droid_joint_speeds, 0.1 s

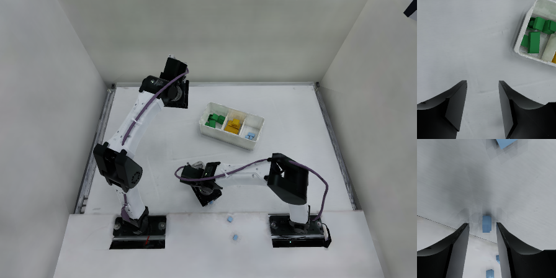R joints 73 111 74 -45 6 41, 100 36 22, 13 10 -99, 52 -85 -2, 35. L joints -25 103 112 -61 -16 -14, 408 158 264, 64 -1 -77, -8 -100 -5, 44. Camera -179 38 963, 52 0 -86, -1 -100 0

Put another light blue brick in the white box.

[0.01, 0.00, -0.01, 0.00, 0.00, -0.01, 0.62, 0.00, 0.00, 0.00, 0.00, 0.00, 0.00, 0.53]
